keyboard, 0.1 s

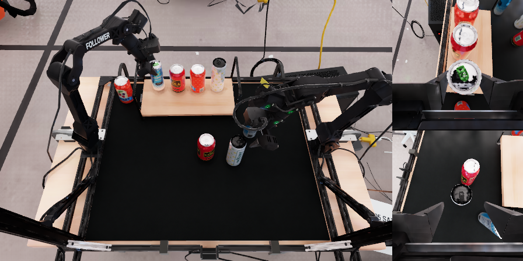R 176 770 441, -50 86 -7, -14 0 99, 79. L -167 795 768, 50 87 1, 6 -3 -100, 53. Camera 963, 0 86 51, 100 0 0

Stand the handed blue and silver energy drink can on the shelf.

L> a1 f3 x15
